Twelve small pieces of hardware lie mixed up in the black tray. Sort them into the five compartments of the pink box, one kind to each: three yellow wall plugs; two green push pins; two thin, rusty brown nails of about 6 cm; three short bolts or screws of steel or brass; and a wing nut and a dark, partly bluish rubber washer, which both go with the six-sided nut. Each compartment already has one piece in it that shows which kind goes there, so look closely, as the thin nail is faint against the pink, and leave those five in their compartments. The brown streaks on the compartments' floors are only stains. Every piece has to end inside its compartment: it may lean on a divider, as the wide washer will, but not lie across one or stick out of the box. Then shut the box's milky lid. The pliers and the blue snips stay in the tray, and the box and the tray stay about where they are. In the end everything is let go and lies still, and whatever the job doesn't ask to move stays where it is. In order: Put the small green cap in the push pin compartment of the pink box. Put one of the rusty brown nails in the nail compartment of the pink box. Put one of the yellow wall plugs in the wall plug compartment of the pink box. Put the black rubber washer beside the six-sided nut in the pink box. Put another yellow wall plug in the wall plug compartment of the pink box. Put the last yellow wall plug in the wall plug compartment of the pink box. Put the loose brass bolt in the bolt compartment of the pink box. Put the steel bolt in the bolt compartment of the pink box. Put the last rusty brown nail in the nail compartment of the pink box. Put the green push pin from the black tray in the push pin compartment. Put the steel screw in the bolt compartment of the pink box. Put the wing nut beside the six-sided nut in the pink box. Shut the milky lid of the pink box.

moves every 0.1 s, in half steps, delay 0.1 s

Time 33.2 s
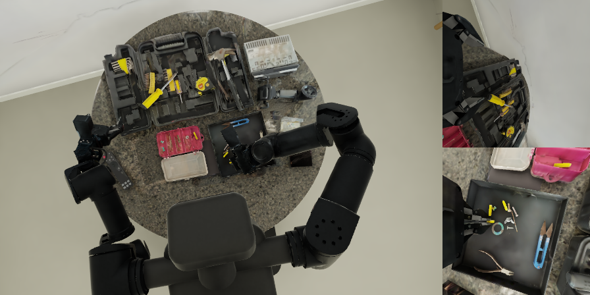C586 R521813255501600499589500546005e586708266 L400784300510559580599499488107e430748182

R444420510e492492509
R424420505
R418426505
R446454507
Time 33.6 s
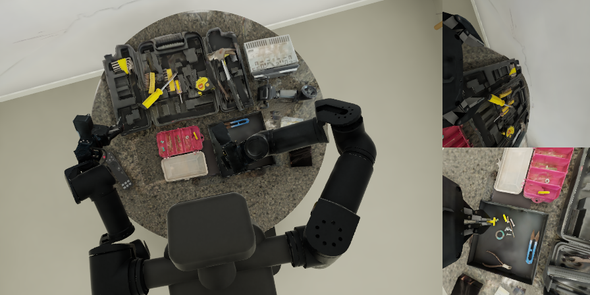C586 R511800256501600499589500546005e585706268 L400784300510559580599499488107e430748182

R478482506
hold
hold
R476500508500508500495
R455500518500514500495
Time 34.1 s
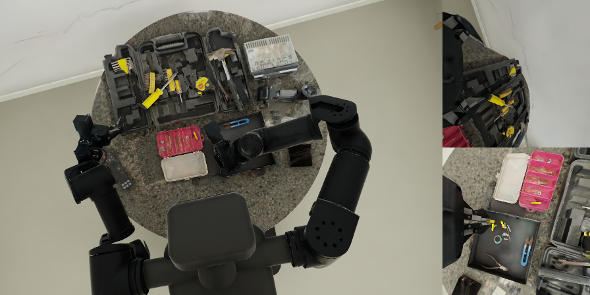C586 R506796257500600499589500545005e581706270 L400784300510559580599499488107e430748182

R436500525500518500495
R431502526500520500495
R440500520501516501495
R440506520500518500495
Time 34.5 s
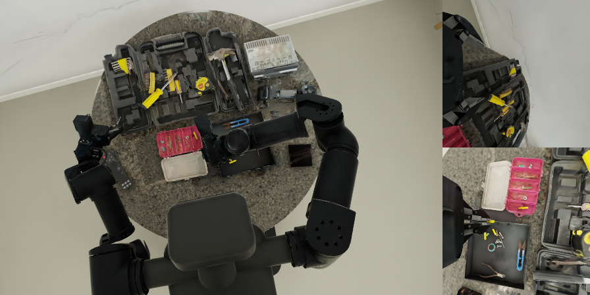C586 R495797262500600500594500533005e572709271 L400784300510559580599499488107e430748182

R440512520500518500495
R444510519500516500495
R465506508499510501495
R479516505499506501495
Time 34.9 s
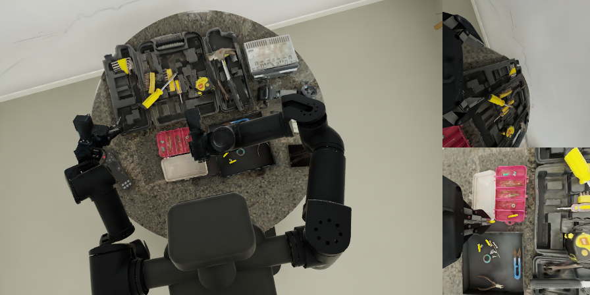C586 R484798266501600500597499522005e563712271 L400784300510559580599499488107e430748182

R486524503e477504501
R487524502500504500495e477502501
R489520503
R492516503
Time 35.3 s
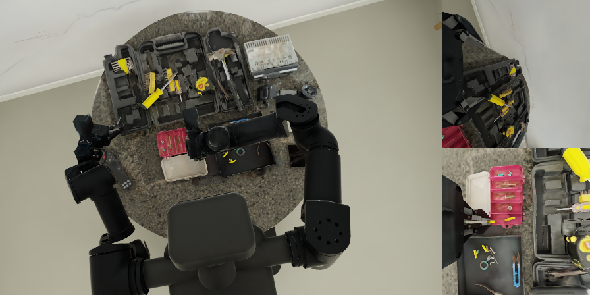C586 R481803268500600500598500519005e559713271 L400784300510559580599499488107e430748182

R492514500500502500495
R493514499
R493514499500502500495
R493514499
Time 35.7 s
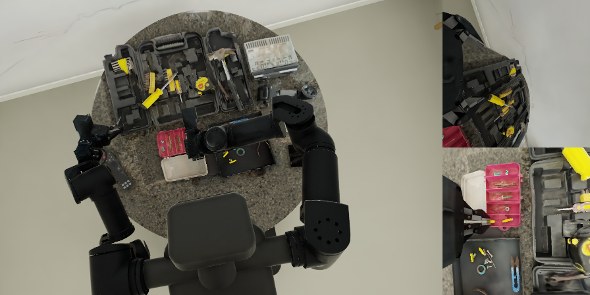C586 R480805268500600500598500518005e557714271 L400784300510559580599499488107e430748182

R494510497
R497504497
hold
hold
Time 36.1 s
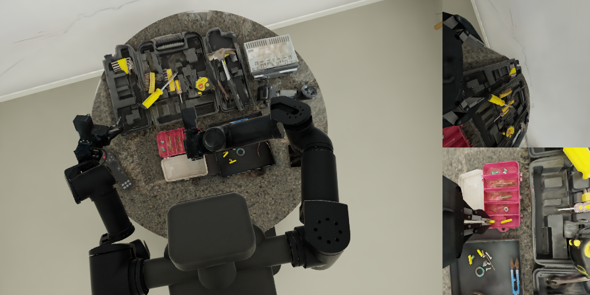C586 R479807268500600500599500517005e556714270 L400784300510559580599499488107e430748182

R500500497499502501514
R500500497499502501507
hold
hold
R510480498500494500500
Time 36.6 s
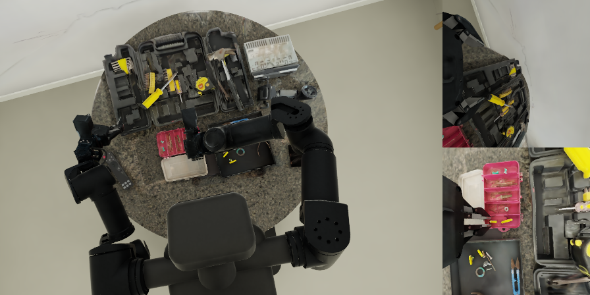C586 R479807268500600500599500517012e557714270 L400784300510559580599499488107e430748182

R521462498500490500500
R542462502500478500529
R559470501500470500529
R571484501501466499519
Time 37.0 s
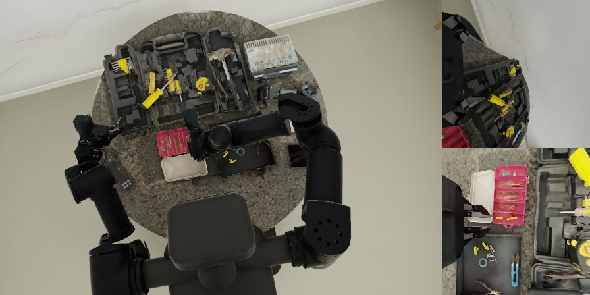C586 R485801266500600499596501529028e562710272 L400784300510559580599499488107e430748182

R572490499501466499500
R572498499501466499500
R571502501503466500500e547480497
R571506498501466499500e545486493
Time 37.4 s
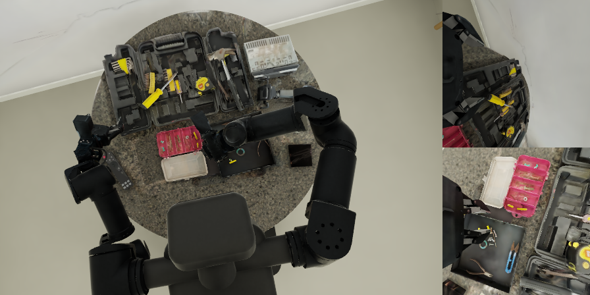C586 R499800266500600500585500552039e571704274 L400784300510559580599499488107e430748182

R569510494499468499500
R562514495500470500500
R557514498500474500500
R547510497500478500500
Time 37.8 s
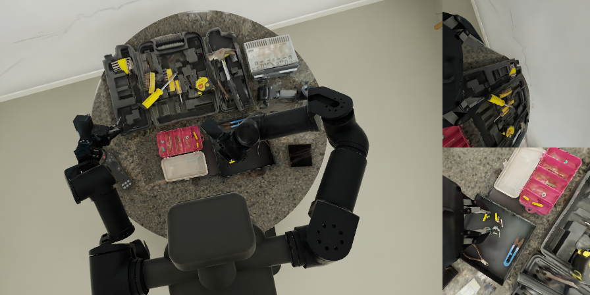C586 R511802264499600499571501571039e579701273 L400784300510559580599499488107e430748182

R535510500501484499500
R527510498500488497500
R521510498499492499500
R518508501500494500500
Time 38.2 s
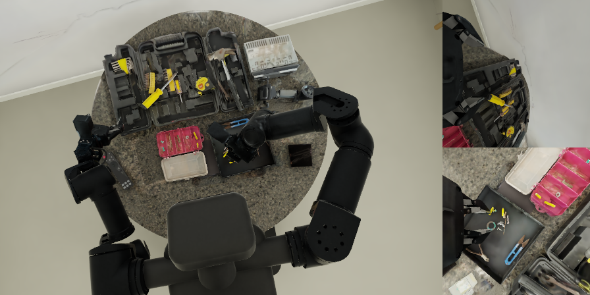C586 R518804263500600499562501578039e581700272 L400784300510559580599499488107e430748182

R518508501501494499500
R516506498500494500500
R516506498500494500500
R517506499501494499500
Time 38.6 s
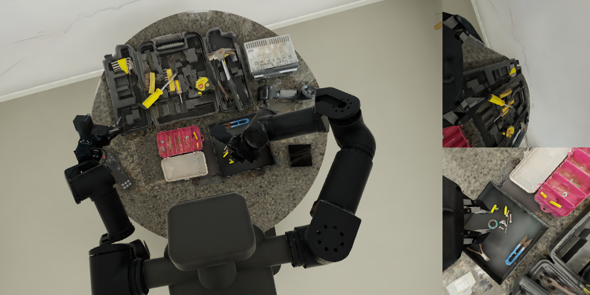C586 R521806263500600499559501581039e582700272 L400784300510559580599499488107e430748182

R510504498
R504502501
R501500501
hold
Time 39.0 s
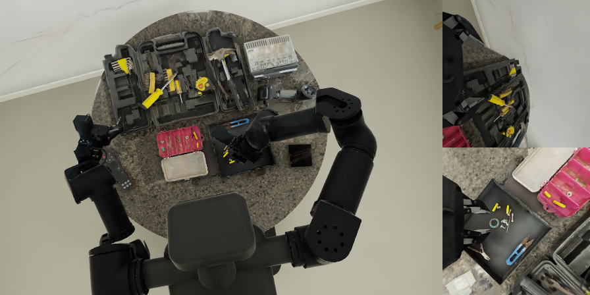C586 R522806263500600499557500582039e583700272 L400784300510559580599499488107e430748182

R497514509
R492526514
R492538509
R496546502
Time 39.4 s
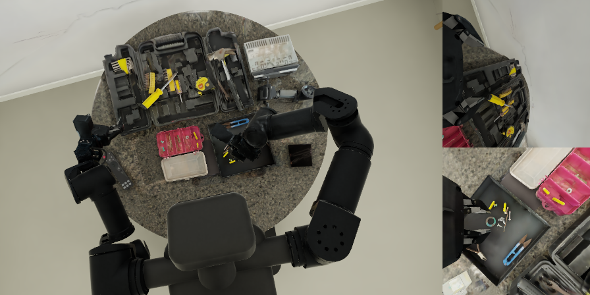C586 R521810265500600500557500582039e581701272 L400784300510559580599499488107e430748182

R501538496
R503528494
R500516497
R500510497
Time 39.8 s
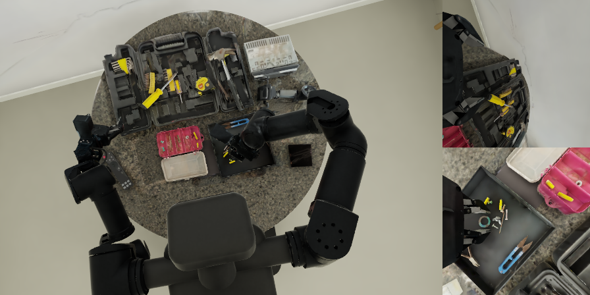C586 R521816265500600500557500582039e578704271 L400784300510559580599499488107e430748182

R500506500
R500506500
R500506500500498500460
R500504497500498500460
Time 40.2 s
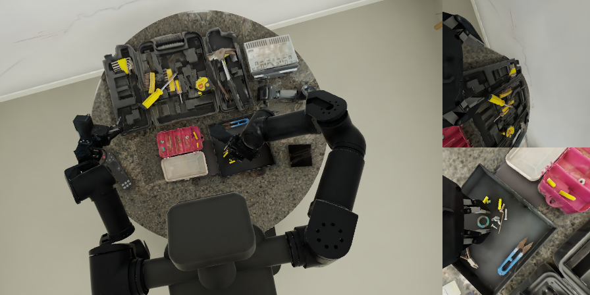C586 R521817265500600500557500582030e578705271 L400784300510559580599499488107e430748182

R501502499500500500470
R501502499500500500470
R501482499500500500470
R500462497
R496446504500488500490
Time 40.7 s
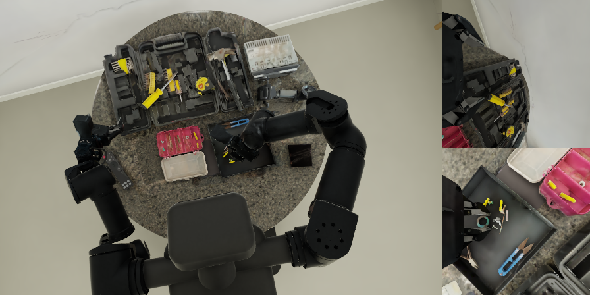C586 R521815264501600499557500582030e578704272 L400784300510559580599499488107e430748182

R493442507501474501490e507474510
R488442510501468501490e500472511
R485442505500470503490
R482442508503468503490
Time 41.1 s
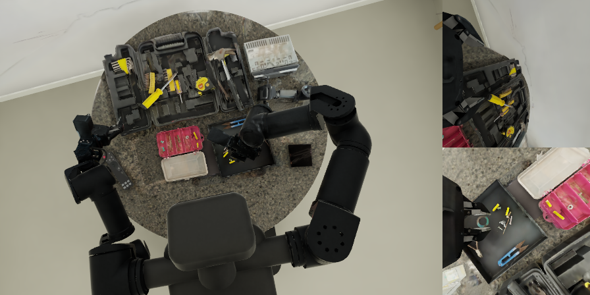C586 R520805264501600499541501591030e579699274 L400784300510559580599499488107e430748182

R483442506501468501490
R489464506501480501490
R492486509503494500490
hold
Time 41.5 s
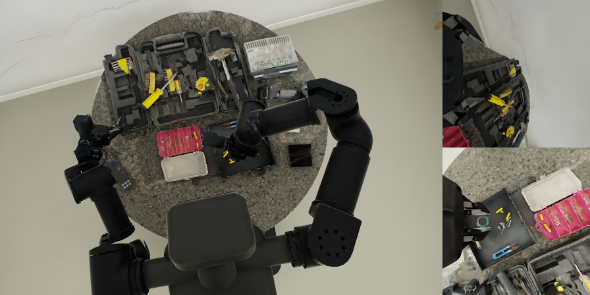C586 R518796265500600499525500597030e577693276 L400784300510559580599499488107e430748182

hold
hold
hold
R472498507500492511490
R442496512502484521490
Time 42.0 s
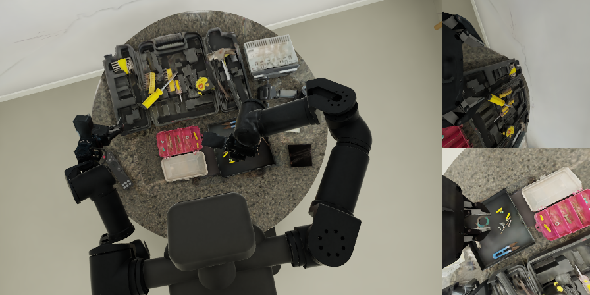C586 R517796265499600500524500597030e576693276 L400784300510559580599499488107e430748182

R424494511501480525490
R422494507501480525490
R441496505501486520490
R442498503499484518490
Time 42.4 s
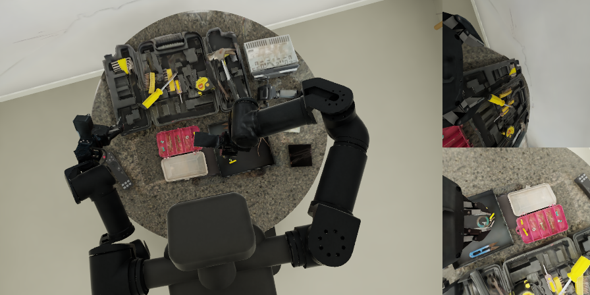C586 R503796268483599500511502599030e574693277 L400784300510559580599499488107e430748182

R432498508498482523490
R445498506499486518490e496516496
R446500507502486518490e496520496
R432502505499482524490
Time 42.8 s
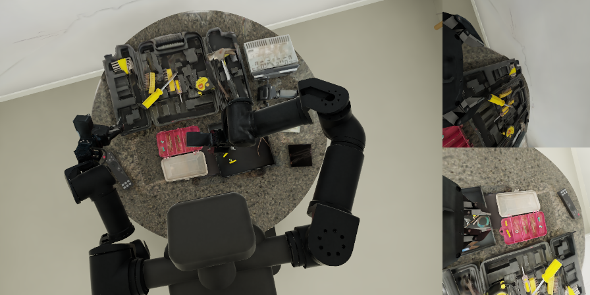C586 R491795271469595498499502600030e572695277 L400784300510559580599499488107e430748182

R444502505499486518490
R448506506501486517490
R435508505499482521490
R448508503499484518490
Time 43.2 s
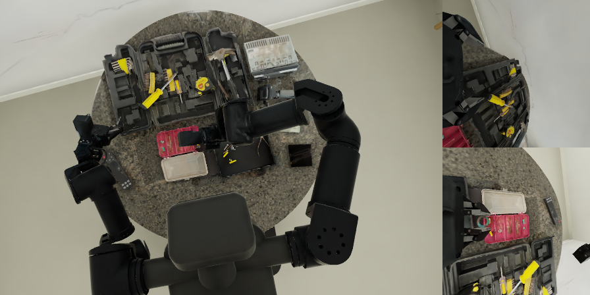C586 R478795273455589494486500599030e569697277 L400784300510559580599499488107e430748182

R459518503499494507490
R463526504
R460522501e466530493
R474512498e483524492
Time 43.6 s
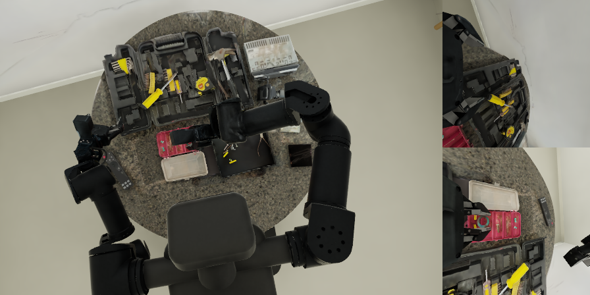C586 R470799274451587492482499598030e564700277 L400784300510559580599499488107e430748182

R489516495
R497522497
R500522497
R500518494
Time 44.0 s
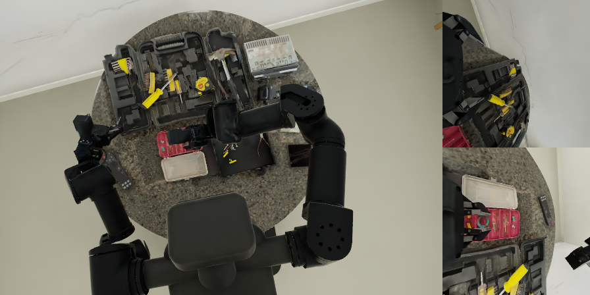C586 R467802275451587492482500598030e562704276 L400784300510559580599499488107e430748182

R501516496
R501516496
R504518496
R503514494
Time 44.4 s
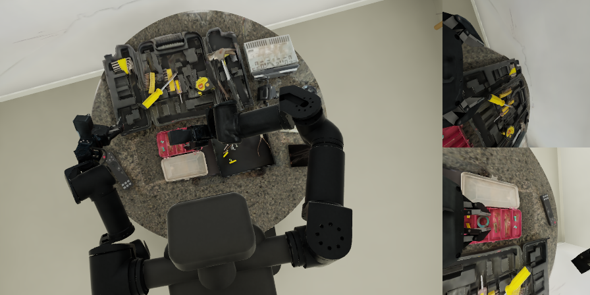C586 R468805275451587492482500598030e561706275 L400784300510559580599499488107e430748182

R501508496
R498504496
hold
hold
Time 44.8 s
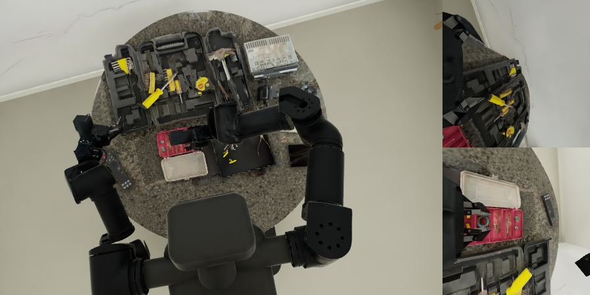C586 R468806274451587491482500598030e561706275 L400784300510559580599499488107e430748182

hold
R501502499
R504502498
R503502500500500500514
R503500500500500500507
R501500499500500500505
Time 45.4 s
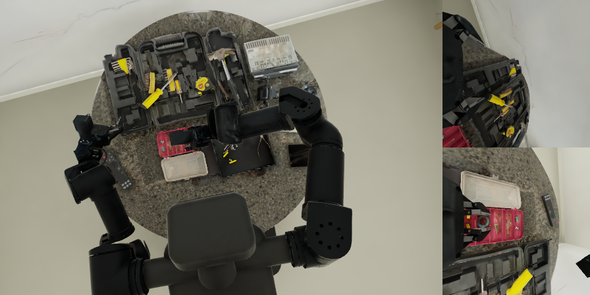C586 R468807274451587491482500598034e561707274 L400784300510559580599499488107e430748182

hold
R500484500
R497468500
R508456500
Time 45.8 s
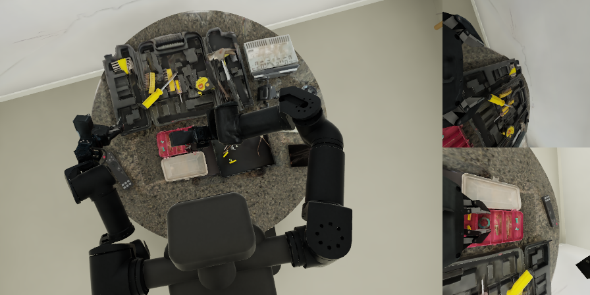C586 R469805273452587490482501598037e562706275 L400784300510559580599499488107e430748182

R525452496503498497500
R551466490504498487481
R560474485505498483481e531480502
R557484483504498484487e528488499
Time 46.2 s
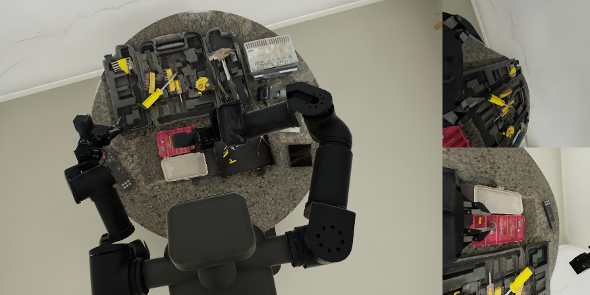C586 R476798271457590491481500598026e566700276 L400784300510559580599499488107e430748182

R556490481504498484500
R564496478504498481500
R562498481505498483500
R562502481505498483500
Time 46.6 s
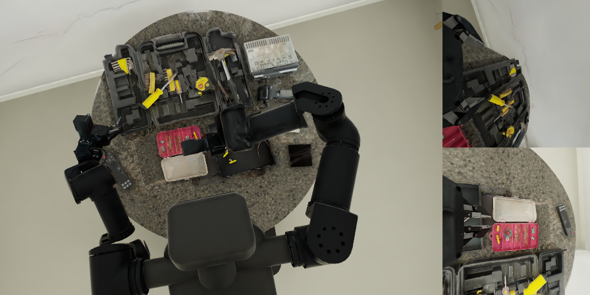C586 R489797267469595493480500598018e571698276 L400784300510559580599499488107e430748182

R567506478505498480500
R563508480504498481500
R560512480504498481500e514514491
R562516481504498481500e514520488
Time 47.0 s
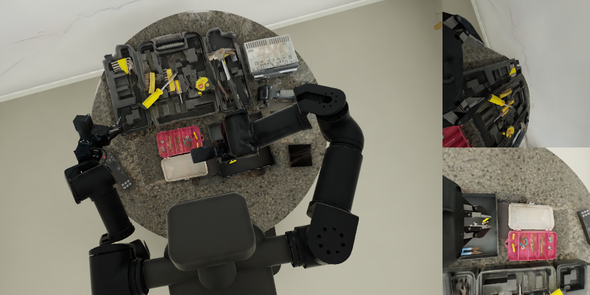C586 R502799263482598496478500598018e573698276 L400784300510559580599499488107e430748182

R554518474502498486500
R533512485501498490500
R528512485500500492500
R527514489501500493500
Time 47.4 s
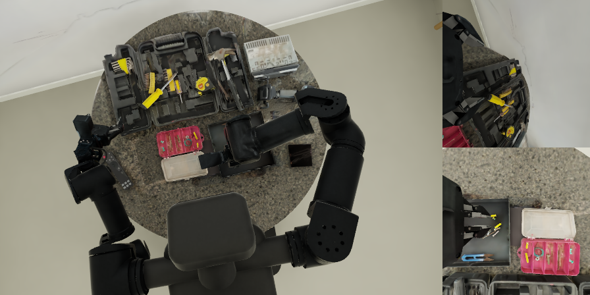C586 R511801260492600498477500597018e575700274 L400784300510559580599499488107e430748182

R528514488501500493500
R522512491501500493500
R517510491
R514508494501498496500
